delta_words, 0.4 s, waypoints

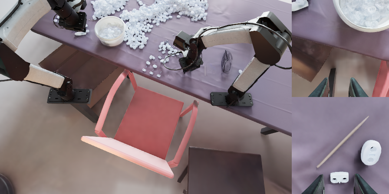R 218 799 468, 2 100 0, 94 -1 33, 32. L -286 607 565, 6 96 29, 99 -1 -17, 22. Camera 812, 0 93 37, 100 0 0

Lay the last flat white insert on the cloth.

R left 6 up 14 away 3 tipaway 2 tipleft 3 close 23 L right 0 tipaway 0 close 1
